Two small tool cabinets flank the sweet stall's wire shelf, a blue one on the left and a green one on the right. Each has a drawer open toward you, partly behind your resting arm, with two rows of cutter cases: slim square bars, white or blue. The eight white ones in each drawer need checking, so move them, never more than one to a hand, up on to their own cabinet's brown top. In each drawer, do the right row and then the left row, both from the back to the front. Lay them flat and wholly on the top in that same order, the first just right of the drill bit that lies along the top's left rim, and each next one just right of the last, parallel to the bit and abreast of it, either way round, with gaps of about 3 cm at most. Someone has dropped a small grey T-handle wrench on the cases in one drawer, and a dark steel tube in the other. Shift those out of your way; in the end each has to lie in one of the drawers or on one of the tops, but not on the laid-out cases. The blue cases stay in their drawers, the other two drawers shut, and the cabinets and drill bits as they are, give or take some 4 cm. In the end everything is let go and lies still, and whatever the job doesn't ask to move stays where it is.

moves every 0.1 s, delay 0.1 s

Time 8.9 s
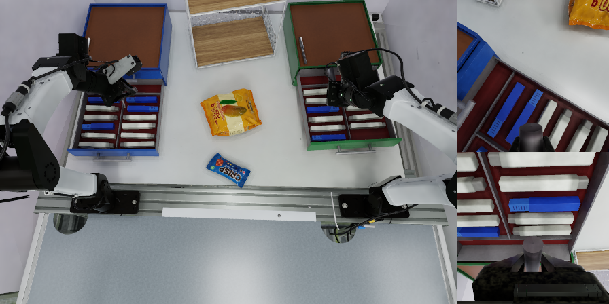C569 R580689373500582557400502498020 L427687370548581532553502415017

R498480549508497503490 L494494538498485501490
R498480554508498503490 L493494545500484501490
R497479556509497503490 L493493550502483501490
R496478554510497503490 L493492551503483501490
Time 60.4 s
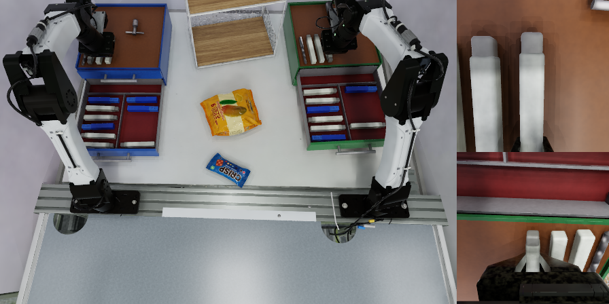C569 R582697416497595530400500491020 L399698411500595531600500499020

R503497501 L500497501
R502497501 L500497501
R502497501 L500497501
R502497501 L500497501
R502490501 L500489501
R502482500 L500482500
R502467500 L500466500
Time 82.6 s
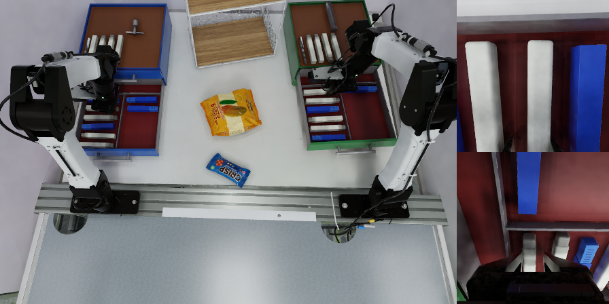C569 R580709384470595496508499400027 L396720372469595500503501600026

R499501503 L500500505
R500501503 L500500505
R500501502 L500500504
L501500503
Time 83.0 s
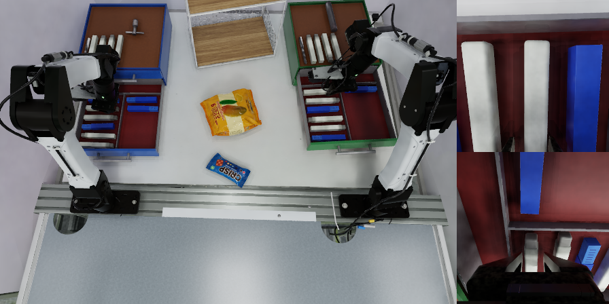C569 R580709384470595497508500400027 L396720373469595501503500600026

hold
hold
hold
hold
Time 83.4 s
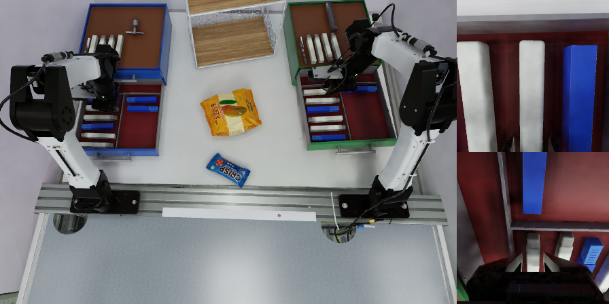C569 R580709385470595498508500400027 L396720374469595502503499600026

R500501499499500500480 L500500500500500500480
R500501499499500500480 L500500500500500500480
R500501499499500500488 L500500500500500500487
R500500499500500500493 L500500500500500500493
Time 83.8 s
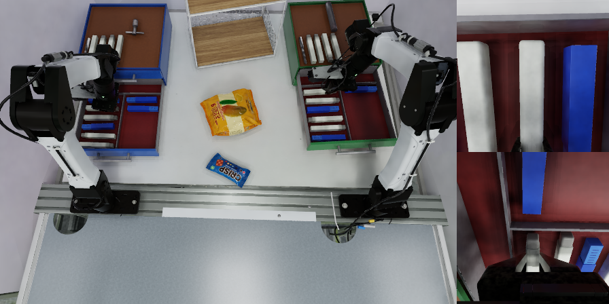C569 R580710385470595498507500400015 L396720374469595502503499600015

R500500499500500500493 L500500500500500500493
R500500499500500500493 L500500500500500500493
R500493499 L500493500
R500485499 L500485499
R500468500499501500490 L500467500499502500490
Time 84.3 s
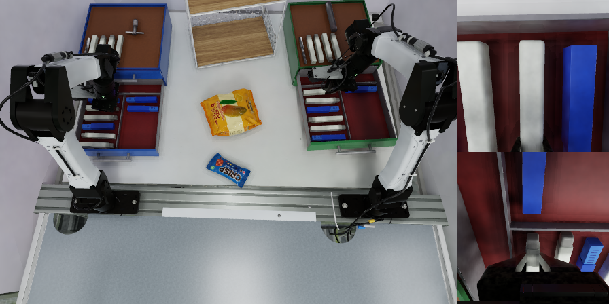C569 R580709385470595498507500400015 L396720374469595502503499600015

R500451502500503500490 L501450501500504500490
R503437506501511500490 L503436507501512500490
R506434505500519500490 L506428509501519500490
R509443505499522500490 L508431510500524500490
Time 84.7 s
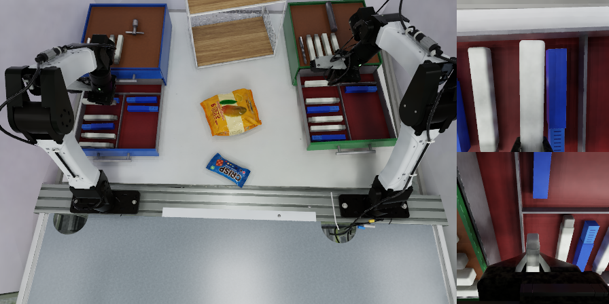C569 R580699388470595500503500400015 L396709376469595503506499600015

R511450507500524500490 L511439510498526500490
R513459508501522499490 L511450508496524500490
R515470512501525499490 L514456511496526500490
R517478518502527499490 L516460516497529499490
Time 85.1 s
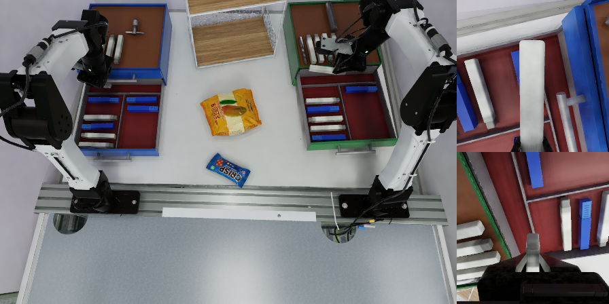C569 R581689391469595504483498402015 L398692383469594511526497596015

R519484523502530498490 L519473521497531499490
R520488527502531498490 L520487524496533499490
R520490532503532497490 L520498526495533500490
R520493534503532497490 L521501528496534500490
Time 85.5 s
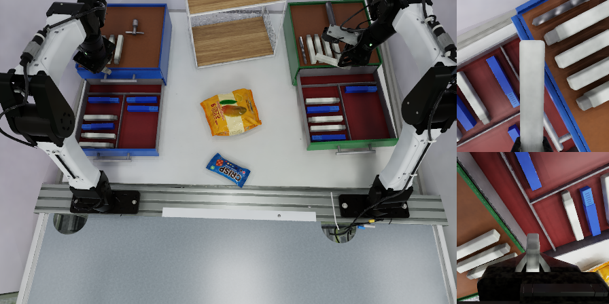C569 R585685395471595510458496409015 L402684390472594518550498587015

R522494534503532497490 L522498531498534499490
R523493535504532497490 L523494533500534499490
R525492535505532497490 L524493536502534498490
R525491535505533497490 L525493537502535498490
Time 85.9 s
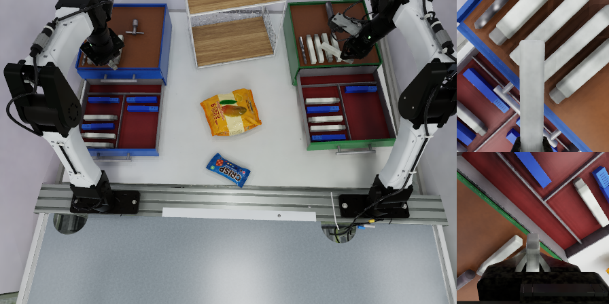C569 R588686402475596515437495422015 L406686396477595519569502572015

R525491534505533497490 L525494535502535498490
R524490533505533497490 L524494534502535498490
R522490529505533497490 L522494528502535498490
R520490524505533497490 L519493523503535498490
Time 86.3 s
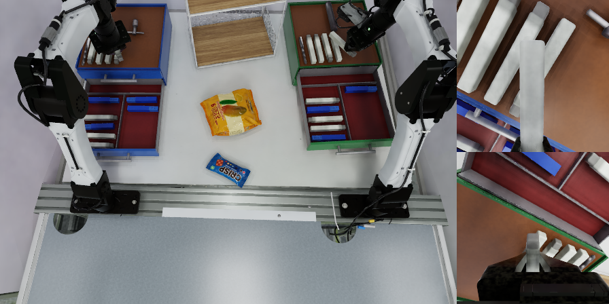C569 R594686411482596522416496447015 L412686406485596525589502546015

R516492517504533497490 L514495515503534498490
R513493514505533497490 L510495511503534498490
R510500513506529496490 L509503510504531498490
R508508512506525496490 L506511509504527498490
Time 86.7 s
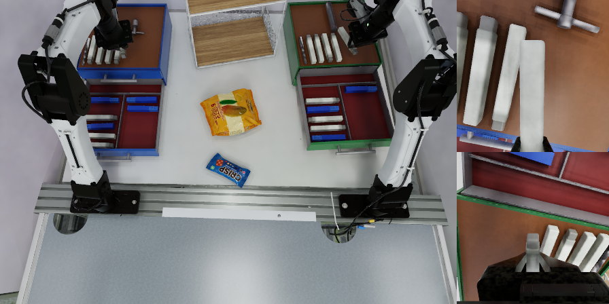C569 R597687414489596524404496474015 L416686409493596527598502518015

R505508509505517496490 L503512507504519498490
R502505508506511496490 L501510507504513497490
R500498511508506497490 L501505509506508497490
R500500509508503496490 L501504509506506497490
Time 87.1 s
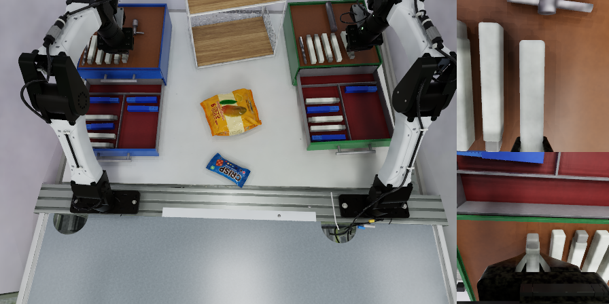C569 R598693414494597524401496490015 L415692409497596526600503502015

R500498508508502496490 L500505507505504497490
R500495509508501496490 L500502507505504497490
R500494506507501496490 L500499507505503497490
R500495503505500496490 L499500506505503497490
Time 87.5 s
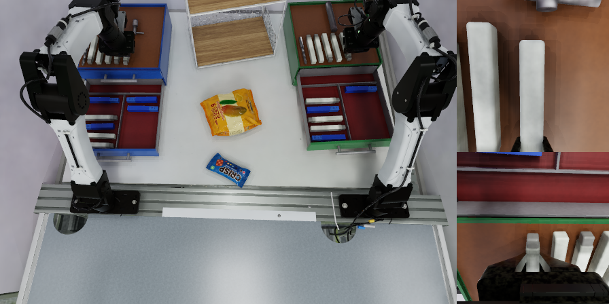C569 R598696416494596527400496492015 L415696409497596527600503500015

R499497501504500496490 L499501506505503497490
R498498499503500496490 L498501505504503497490
R499498498503500496490 L499499504504502497490
R499498497502500496490 L499498501502502497490
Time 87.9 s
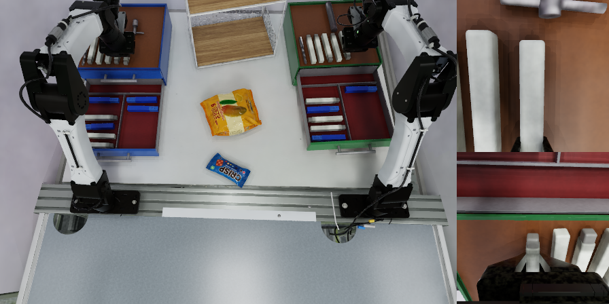C569 R597697417494596529400496492015 L415697411497596529600503500015

R499497497502500496490 L500498500502502497490
R499497497501500496490 L500498499501502497490
R499497497501500496490 L500497499501502497490
R499497497501500497490 L500497499501502497490
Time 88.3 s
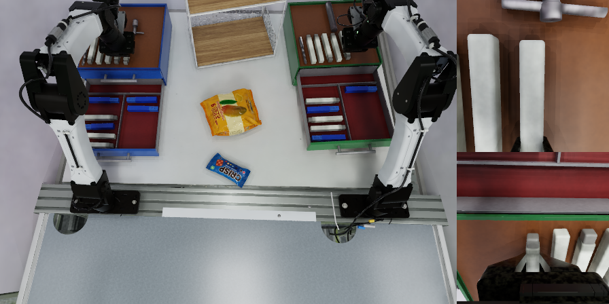C569 R597697417495595530400497492015 L414697411498595530600502500015

R499498497 L500497499501502498490
R500497497 L500498498
R500498497 L500498498
R500498497 L500498498
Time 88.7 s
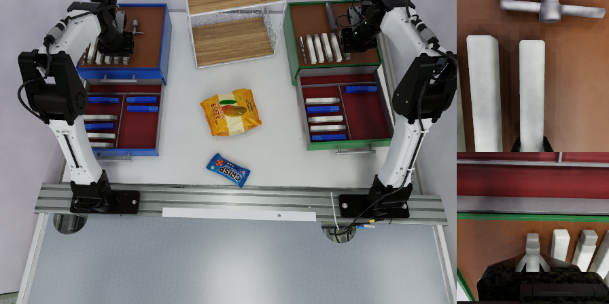C569 R597697417498595531400500492015 L414697411500595531600500499015

R500498497 L500498499
R500498498 L500498498
R500498498 L500498498
R500498498 L500498499
R500498498 L500498499
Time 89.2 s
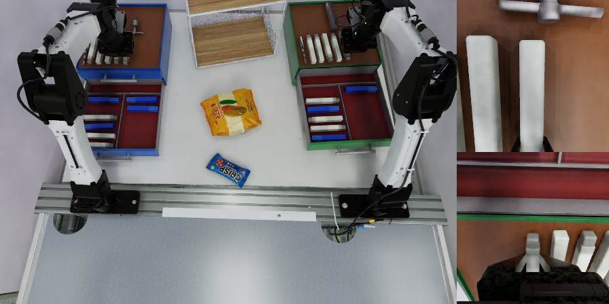C569 R597697417498595531400500492015 L414697411500595531600500498015

R500498499 L500498499
R501498500 L500498499
R501498501 L500498499
R501498502 L500498499
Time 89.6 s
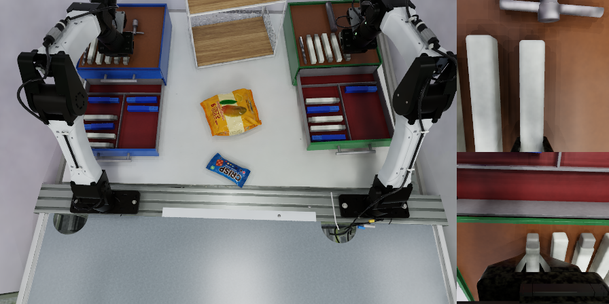C569 R597697416498595530400500492015 L414697411500595531600500498015

R500498502 L500498500
R500498502 L501498500
R500498502 L501498501
R501498502 L501498501
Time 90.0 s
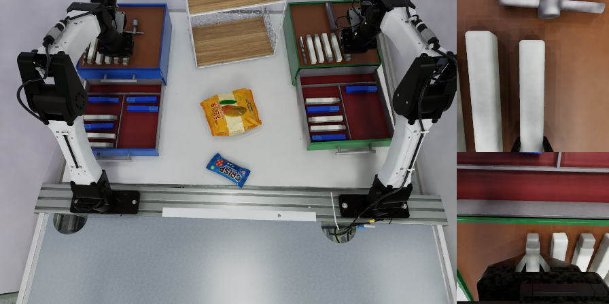C569 R597697416498595530400500492015 L414697410500595530600500498015

R500498502 L501498501
R500498502 L501498502
R500498502501500500514 L501498502501500499514
R500498502501500500508 L501498502501500499507
R501498502501500500506 L501498502501500500506
R500498503 L500498504
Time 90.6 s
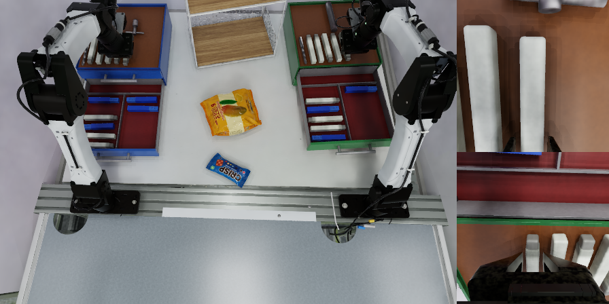C569 R597697415498596529400500492024 L414697410500596529600500498024

R500498503 L500498504
R500498503 L501498504
R500498503 L501498504
R500490503 L501490504
R500483503 L501483503
R500467502 L500468503
R500454502 L500457500
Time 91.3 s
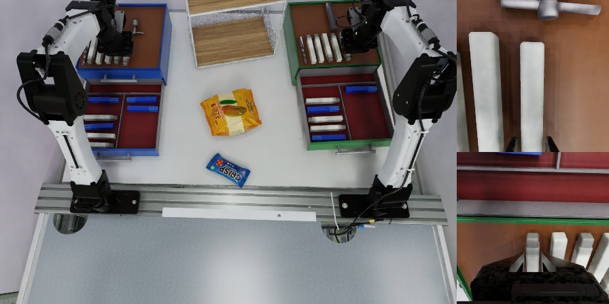C569 R597695416498595530400500492022 L414695411500595531600500498022

R500461497500494499500 L500462496499495499500
R499477491497489499500 L500475493497489499500
R497501480494482498500 L500494488495481499500
R495507476494476498500 L500503489494475499500
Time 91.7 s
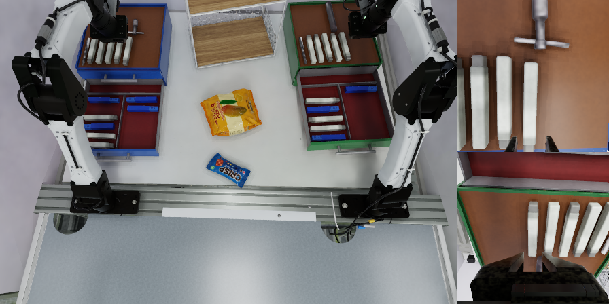C569 R597681417497594535401501489022 L415682413500594535600499502022

R493506474496471498500 L498506488495471499500
R491501473499469499500 L496505488497469499500
R489500473500468499500 L491506481497468499500
R488500474501467500500 L486506474497467500500
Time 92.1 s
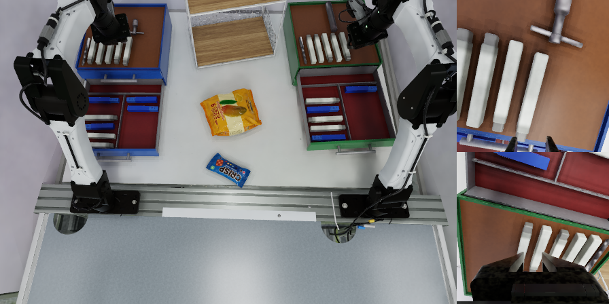C569 R595683409492596528406502466022 L415682411495595532597497526022

R487501476502467500500 L482506463497466500500
R486503476502467500500 L480504458498466501500
R486504475501467501500 L479504456499466501500
R485504475501467501500 L477504457500466501500
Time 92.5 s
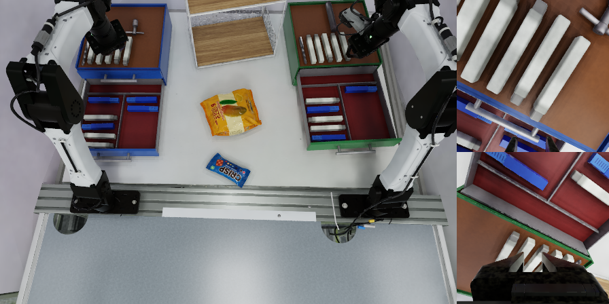C569 R593682401486596526417503445022 L412683403488595528587496550022

R483504474501466501500 L476508458500466501500
R483505472501466501500 L476513459499466501500
R483506472501467501500 L476522461499467501500
R483508473500468501500 L475530463499468502500
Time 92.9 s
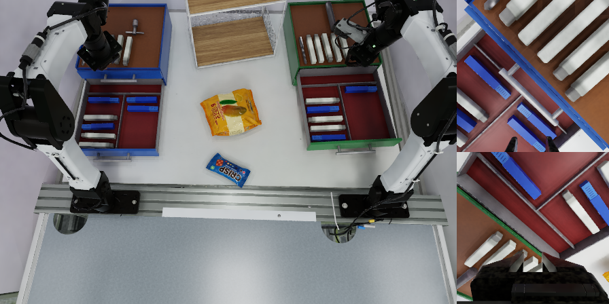C569 R589682393480596521437504422022 L408682389481595523566495575022

R486509478500474502500 L479529471499474502500
R486516479499476502500 L481532475500476503500
R487522479498477502500 L482534477501477503500
R486524479499477502500 L481538474500477503500
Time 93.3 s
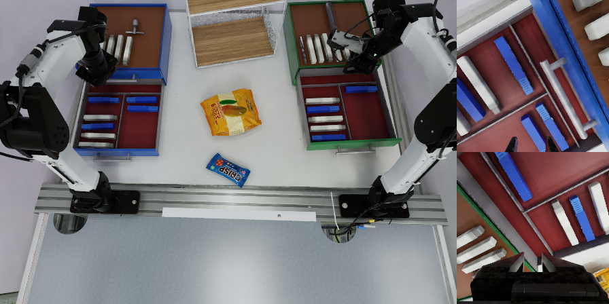C569 R587683386476596517456505410022 L404690379477596517547496588022

R486529481500476502500 L480540473500476503500
R486532483501476502500 L481538476501477503500
R487531485501478503500 L482536478501478503500
R489525490501482503500 L485527484500483503500
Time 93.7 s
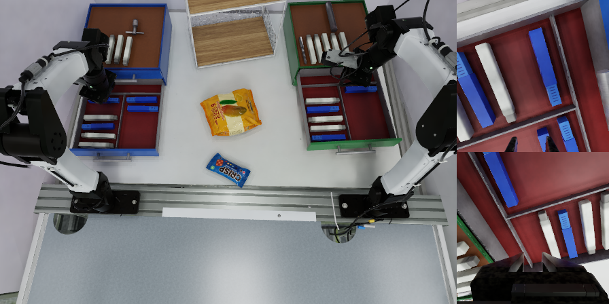C569 R585690381474596511471504404022 L401699372475596513531496595022

R490521493501483503500 L487523488500484503500
R490519494501484503500 L488521489500485503500
R490520492500484503500 L489523486498485503500
R491520491499486503500 L488523485497486503500
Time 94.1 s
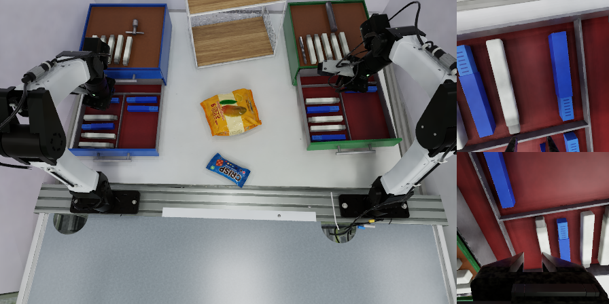C569 R584697379473596509486506401022 L399706370473596511516493598022

R492518492498487503500 L489521486497488504500
R492518492498489503500 L489521486496489504500
R493516493497491503500 L490519486495492504500
R493518492496491503500 L491519487494492504500
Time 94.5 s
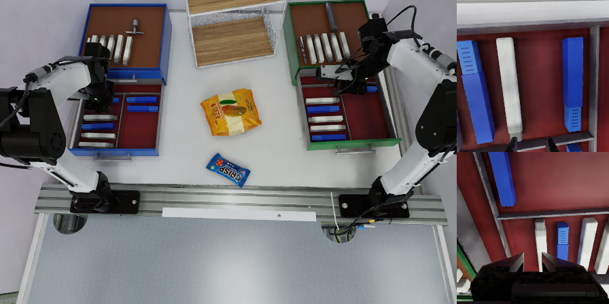C569 R583699378472596509495508400022 L398708369473596511507490599022

R493518492496491503500 L491521487494492503500
R493520492495491503500 L491523485493492503500
R493520491495493502500 L491522485492494503500
R494519491494494502500 L491520485492495504500
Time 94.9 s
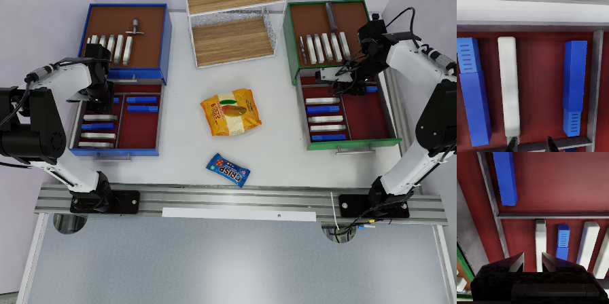C569 R583700378472595509500510400022 L398709369472595512503488599022

R494518491494496502500 L492517486492496504500
R494517492494496502500 L492516486492497504500
R495517492493496502500 L492516485492497504500
R495517491493496502500 L492516485492498504500
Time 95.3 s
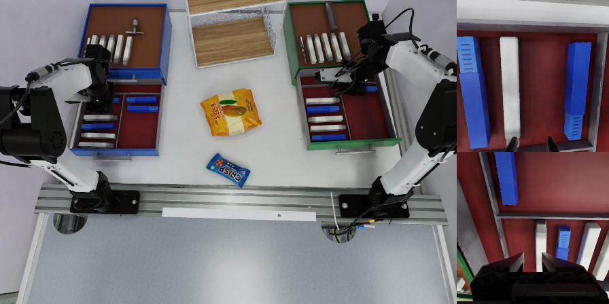C569 R583700378471595509502510401022 L398710369472595511500489599022

R495515491494497502500 L493515486492498503500
R496510493496498502500 L495509491495499502500
R498503496 L497502497
L498499499
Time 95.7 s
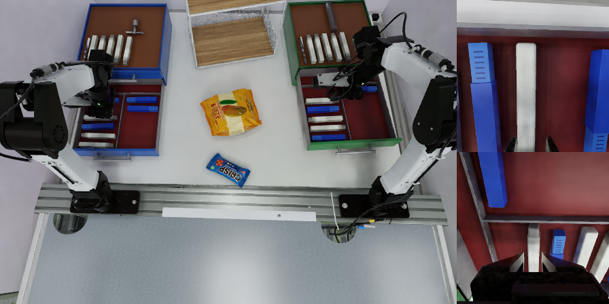C569 R582704376470595503504505400022 L396714366469595505499495600022

hold
hold
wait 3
R501502501499501499505 L501502500499500500509
R501505501499501499505 L501505500499500500509
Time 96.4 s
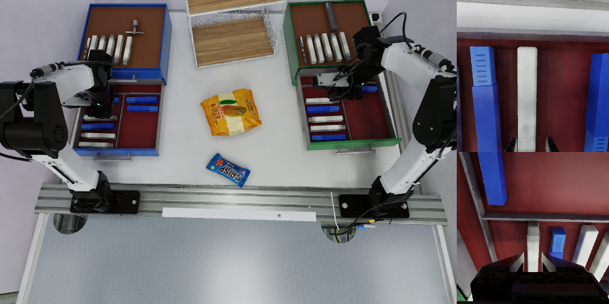C569 R581704376469595503505505400023 L395714366469595504499495600023

R501508501498501499500 L501508500498500500507
R500510502 L501511500497500500500
R500508502498501499500 L501511500
R501508502 L501511501497500500500
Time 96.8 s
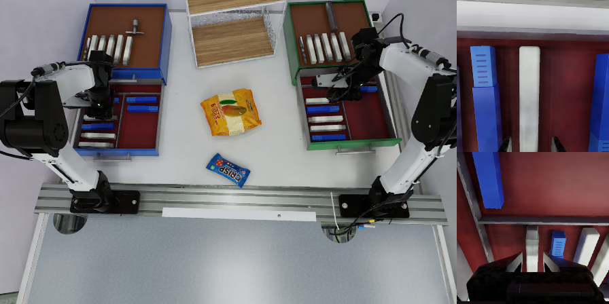C569 R581707376469595501505503400027 L395716365469595503499497600031

R501508501498501499500 L501511502
R501508501 L501511502498500500500
R501506501 L501508502
R501504501 L501505502
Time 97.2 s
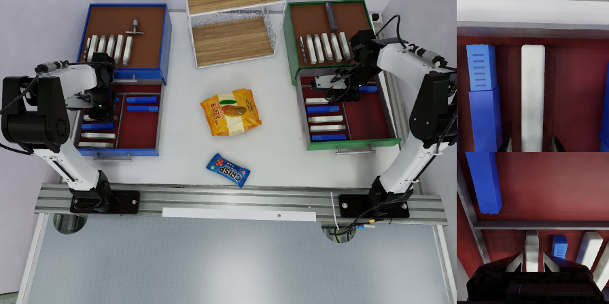C569 R581709376469595499505501400027 L395718365469595500499500600031

R501502500 L501503503
L501503503
L501503503
L501502503
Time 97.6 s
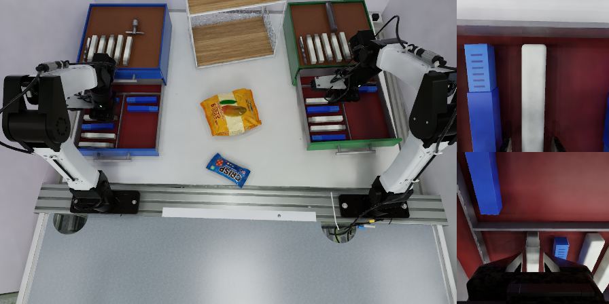C569 R581709376469595499505501400027 L395719365469595499499500600031

L501501502
L501500502
L501499502
L501499502
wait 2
R501500500499500500481 L500499501500500500476
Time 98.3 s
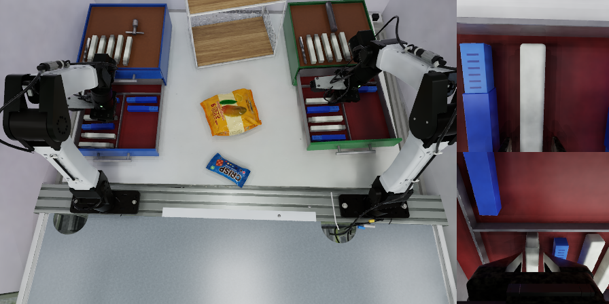C569 R581710376469595499505501400027 L395720365469595499498500600031

R501500501499500500481 L500499501500500500476
R501492500499500500487 L500491501500500500484
R501485500499500500493 L500484501500500500493
R501467502500502500493 L501466501500502500493
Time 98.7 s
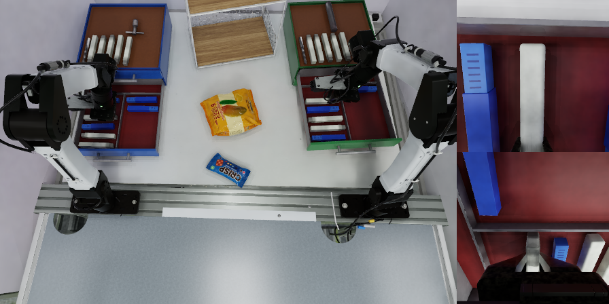C569 R581710375469595499505501400015 L395719365469595499498500600015

R501450504500504500493 L501451501500504500493
R503436510502512500490 L505438505501511500490
R506428511502519500490 L508430508501519500490
R510438510501523500490 L511436510499523500490
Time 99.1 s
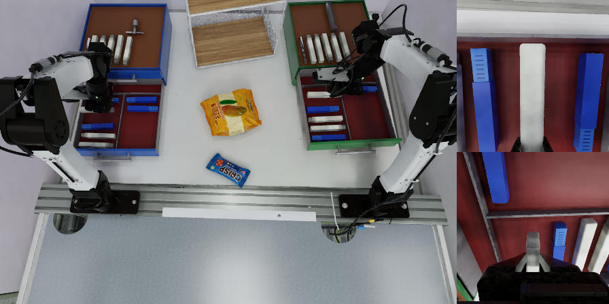C569 R581700378470595499500499400015 L396708369469595502501498600015

R511448510501523500490 L513444510497524500490
R513461510501523500490 L513454508496523500490
R516473514501525500490 L515460512495525500490
R517478520502527500490 L518465517495527500490
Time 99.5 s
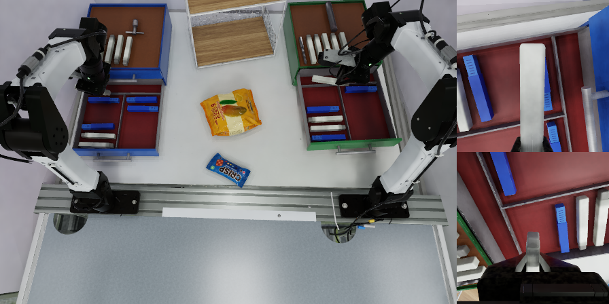C569 R582689380470595504480498402015 L399692375469595510520496598015

R514481519503522500490 L516476513496522500490
R514483524504523500490 L518489516495523499490
R514486527504525500490 L519498517495525499490
R516488532504528500490 L522499526496528499490
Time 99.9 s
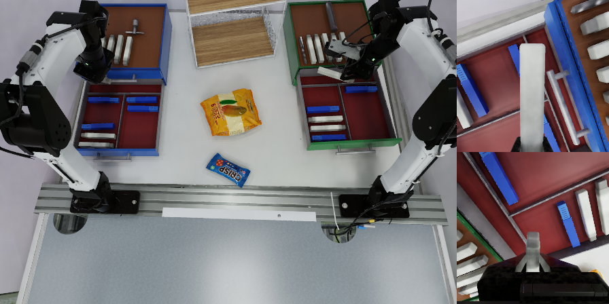C569 R585687383472596508462497407015 L402684380470594515537497593015

R518490536505531500490 L524498532498530499490
R520490537505532500490 L526497535500531498490
R520490538505532499490 L526496537501532498490
R521488539505532499490 L527496539502532498490
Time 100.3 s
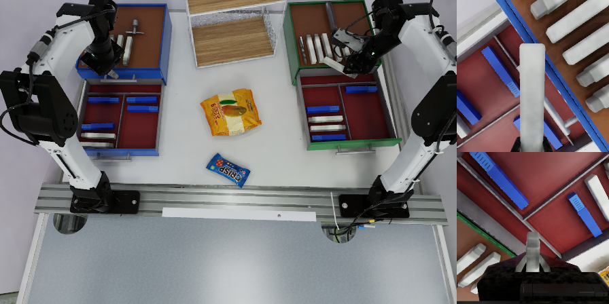C569 R589687390476596514437496422015 L408685388474595517560503580015

R521488539506532499490 L528495540502532498490
R522488538506533500490 L529495540502533498490
R524488537506533499490 L530495540502533497490
R524487538506533499490 L529495537502533497490
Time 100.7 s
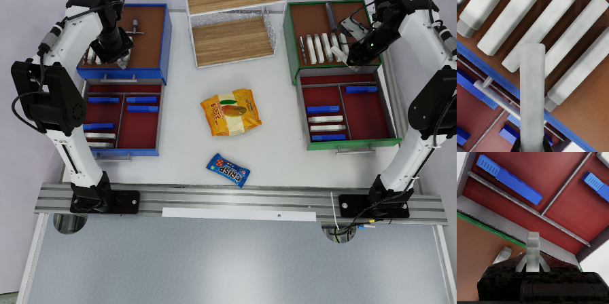C569 R594687398482596520418497443015 L414685399479595522579503561015

R525487538506533499490 L529494535502533497490
R525488536506533499490 L526494528502533498490
R525488534505533499490 L523494522502533498490
R524490532505528499490 L517496513501533498490
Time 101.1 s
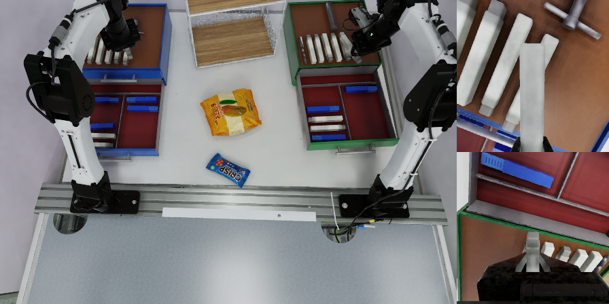C569 R599687407490596525405498469015 L420686408487595527593502538015

R523491530504523499490 L513497510502533497490
R521500524504515499490 L510505508503530497490
R518506519504510498490 L509512508504526497490
R515506513504506498490 L505512507503519497490
